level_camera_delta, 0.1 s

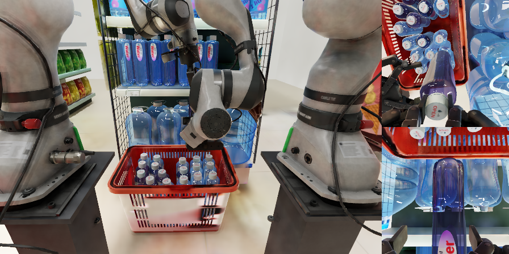R 41 280 733, -5 34 94, -100 -1 -5, 89. L 23 178 771, 20 98 -4, 11 2 99, 32. Camera 735, 0 39 92, 100 -1 0

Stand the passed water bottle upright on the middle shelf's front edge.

R504507495500503498500 L522492514502494499468
